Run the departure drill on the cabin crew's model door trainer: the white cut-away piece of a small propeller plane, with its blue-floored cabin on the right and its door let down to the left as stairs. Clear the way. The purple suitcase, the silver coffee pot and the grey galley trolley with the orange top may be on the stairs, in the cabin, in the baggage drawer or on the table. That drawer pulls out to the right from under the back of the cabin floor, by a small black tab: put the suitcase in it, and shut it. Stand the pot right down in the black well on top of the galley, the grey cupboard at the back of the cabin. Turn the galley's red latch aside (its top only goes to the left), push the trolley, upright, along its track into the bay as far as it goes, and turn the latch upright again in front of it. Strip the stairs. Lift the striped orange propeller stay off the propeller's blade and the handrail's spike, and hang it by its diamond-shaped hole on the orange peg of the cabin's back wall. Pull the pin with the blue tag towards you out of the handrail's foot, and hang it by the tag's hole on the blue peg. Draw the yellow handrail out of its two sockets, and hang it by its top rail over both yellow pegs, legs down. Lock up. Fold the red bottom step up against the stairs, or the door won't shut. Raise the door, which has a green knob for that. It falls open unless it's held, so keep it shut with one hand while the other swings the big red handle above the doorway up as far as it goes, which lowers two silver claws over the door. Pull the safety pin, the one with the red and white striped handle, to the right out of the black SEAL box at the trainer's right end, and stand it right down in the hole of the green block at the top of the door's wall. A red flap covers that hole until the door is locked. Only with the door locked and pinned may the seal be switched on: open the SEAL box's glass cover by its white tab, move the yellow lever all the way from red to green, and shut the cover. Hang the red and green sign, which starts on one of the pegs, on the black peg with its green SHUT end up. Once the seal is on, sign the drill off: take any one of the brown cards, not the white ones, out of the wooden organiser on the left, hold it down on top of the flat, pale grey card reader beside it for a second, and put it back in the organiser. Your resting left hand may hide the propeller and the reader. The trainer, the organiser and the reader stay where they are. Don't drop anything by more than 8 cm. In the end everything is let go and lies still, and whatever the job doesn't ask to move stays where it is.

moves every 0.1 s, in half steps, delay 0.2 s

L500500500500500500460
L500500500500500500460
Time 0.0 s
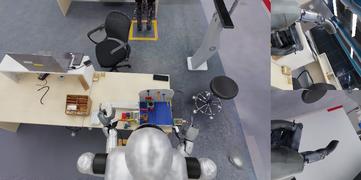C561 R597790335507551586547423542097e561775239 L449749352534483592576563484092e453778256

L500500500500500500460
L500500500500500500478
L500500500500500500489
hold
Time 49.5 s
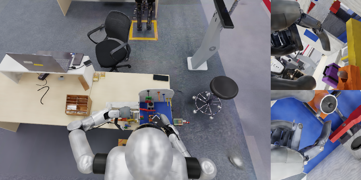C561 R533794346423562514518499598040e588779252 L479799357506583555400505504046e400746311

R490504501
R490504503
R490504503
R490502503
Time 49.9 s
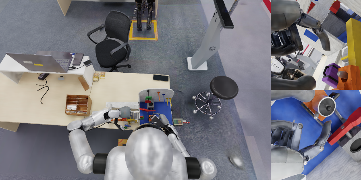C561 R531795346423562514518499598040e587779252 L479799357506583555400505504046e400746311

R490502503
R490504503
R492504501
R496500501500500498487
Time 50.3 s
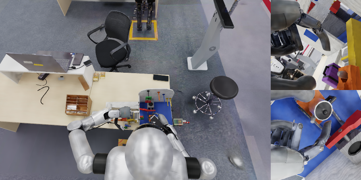C561 R530796346423562514518499598040e586780253 L479799357506583555400505504046e400746311

R497500504500500498487
R497498504500500500479
R495498503500498500486
R495500503500500500478
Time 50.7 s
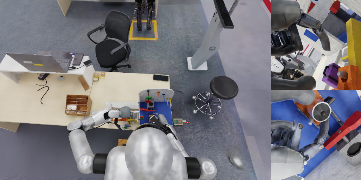C561 R529796347424563514518499598025e585780253 L479799357506583555400505504046e400746311

R497500504500500500478
R498500502500500502478
hold
hold
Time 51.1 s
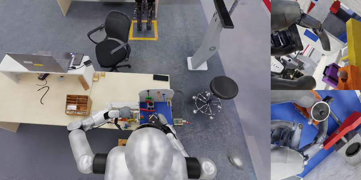C561 R529796347424563514517499599025e585780254 L479799357506583555400505504046e400746311

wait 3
R501464506
R503428510
R527418496511504510490
R550436475518508519490
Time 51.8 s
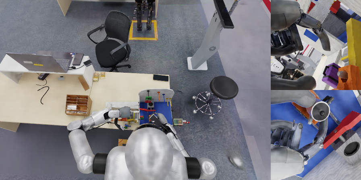C561 R529790348423563513517500599025e586779253 L479799357506583555400505504046e400746311

R538478475509506511490
R512502486e499498480
R501502496
hold
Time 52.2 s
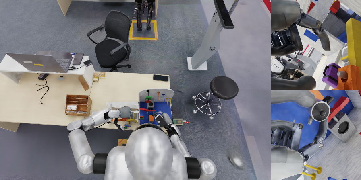C561 R535782345419555521521494598025e588779249 L479799357506583555400505504046e400746311

hold
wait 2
R500506514498502498490e492502511
R499516552497508495490e478504543
R490522598495514493490e458502581
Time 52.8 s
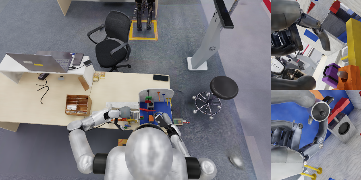C561 R535782345420556521521495598025e585779252 L479799357506583555400505504046e400746311

R480516626497514492490e446494610
R470502627497512492490e441484615
R467488608497508494490e448476600
R472482571e464480568
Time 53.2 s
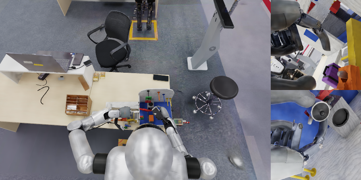C561 R532788369427563525531498595025e578778266 L479799357506583555400505504046e400746311

R485484532e483490532
R497494510
R499498504
hold
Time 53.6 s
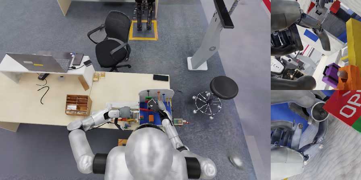C561 R529787375427563526531498595025e573776275 L479799357506583555400505504046e400746311

hold
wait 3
R500504500
R500508500
R502510500
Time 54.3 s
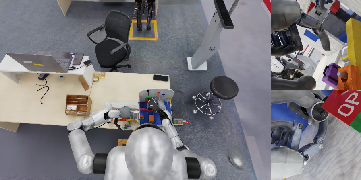C561 R529787375427563526531498595025e573776275 L479799357506583555400505504047e400746311

R502510500
R502510500
R500510500e517500506
R500510500e519500507
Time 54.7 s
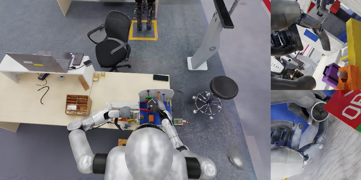C561 R529789375427563525531498595025e574776276 L479799357506583555400505504047e400746311

R506508501
R500500500
R500500500
hold
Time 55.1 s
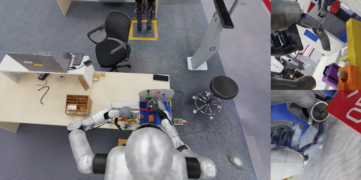C561 R529790375427563526531498595025e575776276 L479799357506583555400505504047e400746311

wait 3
R504500501
R506500501
R504504501
R502506500
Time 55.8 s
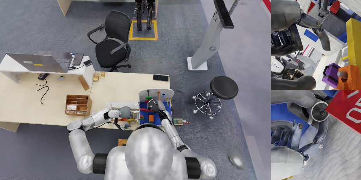C561 R529790375427563526531498595025e575776276 L479799357506583555400505504047e400746311

R500510500
R500510500
R500500500
hold
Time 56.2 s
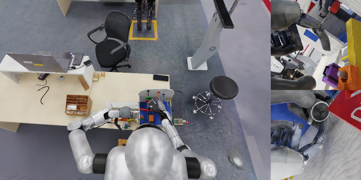C561 R529790376427563526531497595025e576776276 L479799357506583555400505504047e400746311

hold
hold
hold
R500502500502500500517
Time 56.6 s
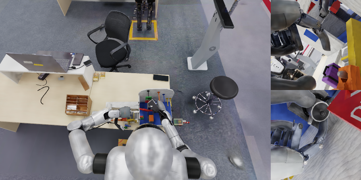C561 R529790376427563526531497595025e576776276 L479799357506583555400505504047e400746311

R500500500502500500517
R500502500500500500515
R500502500500500500505
hold
hold
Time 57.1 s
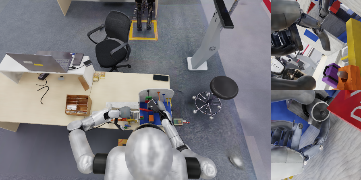C561 R529790376427563526531497595034e576776276 L479799357506583555400505504047e400746311

hold
R498478498
R494456497
R498450486501500504517
R506460473503502506517
R508482475501502506525
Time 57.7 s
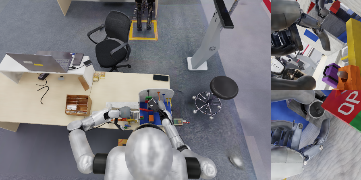C561 R529783375426562527532497595041e576776275 L479799357506583555400505504047e400746311

R506500483499500504519
R506502489500500502510
R505500491
R505500491
